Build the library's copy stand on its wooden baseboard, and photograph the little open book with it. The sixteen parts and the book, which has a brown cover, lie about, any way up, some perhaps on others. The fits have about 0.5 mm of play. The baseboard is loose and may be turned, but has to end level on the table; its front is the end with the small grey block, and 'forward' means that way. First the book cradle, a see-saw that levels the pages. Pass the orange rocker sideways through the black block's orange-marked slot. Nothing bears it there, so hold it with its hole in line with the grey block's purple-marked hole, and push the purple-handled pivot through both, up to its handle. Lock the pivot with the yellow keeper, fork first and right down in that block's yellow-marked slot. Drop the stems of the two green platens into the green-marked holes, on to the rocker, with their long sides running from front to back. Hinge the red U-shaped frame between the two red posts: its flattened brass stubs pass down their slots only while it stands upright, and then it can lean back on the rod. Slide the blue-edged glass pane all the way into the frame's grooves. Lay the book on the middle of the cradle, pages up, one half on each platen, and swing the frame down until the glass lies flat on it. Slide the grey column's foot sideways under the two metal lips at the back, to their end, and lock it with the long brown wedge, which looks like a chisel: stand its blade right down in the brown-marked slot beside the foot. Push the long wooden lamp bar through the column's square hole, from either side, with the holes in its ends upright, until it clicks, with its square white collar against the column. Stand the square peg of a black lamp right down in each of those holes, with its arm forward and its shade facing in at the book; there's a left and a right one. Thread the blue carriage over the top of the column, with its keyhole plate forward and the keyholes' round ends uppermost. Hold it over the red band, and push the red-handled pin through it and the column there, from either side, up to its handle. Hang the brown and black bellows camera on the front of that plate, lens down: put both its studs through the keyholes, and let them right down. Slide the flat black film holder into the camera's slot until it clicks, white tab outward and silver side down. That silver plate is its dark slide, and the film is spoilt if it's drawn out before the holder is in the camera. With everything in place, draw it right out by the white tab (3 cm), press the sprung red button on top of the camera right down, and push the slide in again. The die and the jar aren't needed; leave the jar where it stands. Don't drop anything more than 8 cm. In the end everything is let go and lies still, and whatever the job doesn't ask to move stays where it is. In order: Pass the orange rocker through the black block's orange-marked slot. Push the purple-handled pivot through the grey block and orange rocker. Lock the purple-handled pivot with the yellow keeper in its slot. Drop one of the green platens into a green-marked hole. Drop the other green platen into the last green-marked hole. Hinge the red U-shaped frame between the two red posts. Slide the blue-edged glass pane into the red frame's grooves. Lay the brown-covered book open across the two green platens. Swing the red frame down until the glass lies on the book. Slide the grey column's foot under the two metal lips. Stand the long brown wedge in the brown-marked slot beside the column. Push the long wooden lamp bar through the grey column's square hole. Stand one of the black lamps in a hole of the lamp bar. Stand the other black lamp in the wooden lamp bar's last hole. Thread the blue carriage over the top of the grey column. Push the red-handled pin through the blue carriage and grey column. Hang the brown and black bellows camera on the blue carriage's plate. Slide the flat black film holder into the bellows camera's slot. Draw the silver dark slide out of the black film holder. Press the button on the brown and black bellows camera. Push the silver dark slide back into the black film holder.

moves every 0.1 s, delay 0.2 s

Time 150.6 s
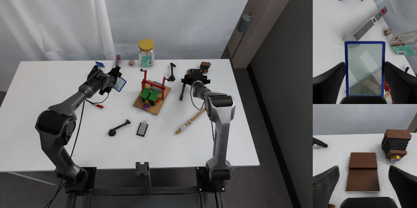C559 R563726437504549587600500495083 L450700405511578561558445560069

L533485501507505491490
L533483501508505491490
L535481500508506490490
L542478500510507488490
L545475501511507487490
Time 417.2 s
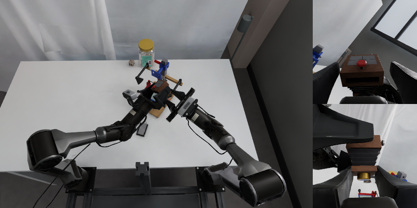C559 R511656359423492564564478574036 L509650362566478571546437437091

L497500503
L497500503
L498500502
L498500502
L498500502
L499500501
hold
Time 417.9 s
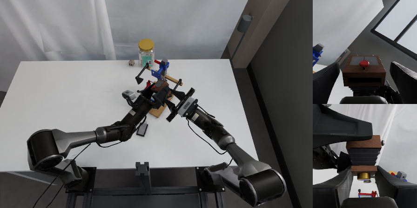C559 R511656359423492564564478574036 L508650362565477572544434439091

hold
hold
L500500500500500500460
L500500500500500500460
L500500500500500500460
L500500500500500500460
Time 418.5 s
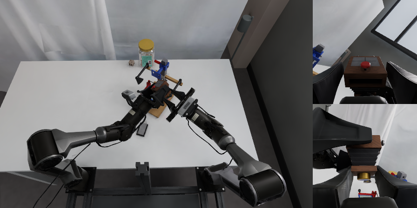C559 R511656359423492564564478574036 L508650362565477572544434439067

L500500500500500500460
L500500500500500500460
L500500500500500500460
hold
hold
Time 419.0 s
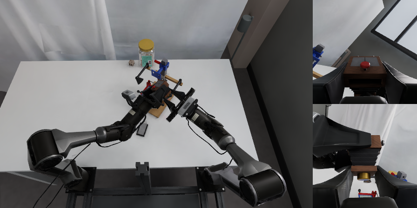C559 R511656359423492564564478574036 L508650362565477572544434439056

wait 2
R500500500500500501517
R500500500500500501516
R500500500500500500513
R500502500 L500498500
R500503500 L500496500
R500503500 L500497500
R500503501 L500497500
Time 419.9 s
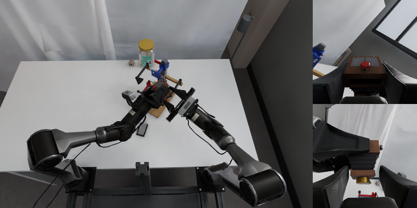C559 R511655359424490564564478574051 L508651363565478573545434440056

R500503500 L500497500
R500503500 L500497500
R505503497 L500497500
R510503493 L500497500
R517504486 L500497500
R521503481 L500497500
R515516484496500504500 L499501504503498503490
R507530488492501506500 L498506508504497506490
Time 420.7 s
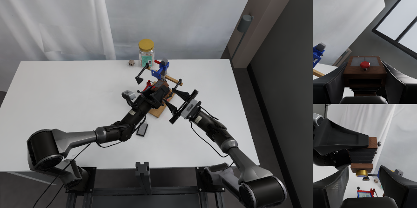C559 R515656356424492565565477573051 L508651363565478573545434440056

R503526494493501505500 L498506508504497506490
R503528499493504504500 L498510511504497509490
R502533501491506504500 L498513513506496512490
R503534502491507503500 L499514513506496512490
R508536503491510501500 L498518515506495515490
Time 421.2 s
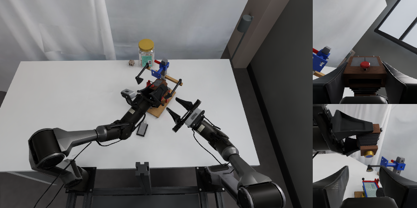C559 R518666352426494567567486573051 L506653366563479575552440439056

R512537504490512499500 L497520518507494517490
R510527503493510499500 L498515514506496514490
R514522505493511498500 L497518515505496515490
R517519507493513498500 L496521517506496517490
R520518507491515499500 L493525520506495520490
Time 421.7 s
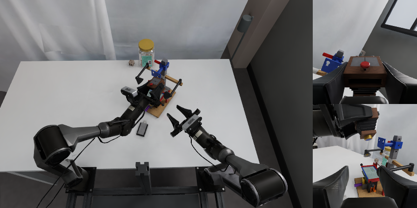C559 R520680352434503575575495566051 L504659373561484578566456440056

R521514506490516501500 L492528521506495522490
R515509504493511501500 L492528520506495522490
R510506503496507501500 L492526518505496520490
R505503501499503500500 L495520514504497515490
R502501500 L497517512503498513490
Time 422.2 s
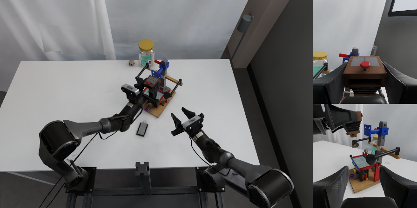C559 R527686354448512584585501553051 L500667381557492582579480443056

R502501501 L498514511502499511490
L499512510502499510490
L499511509501499508490
L500510507501500507490
L502508507500500505490
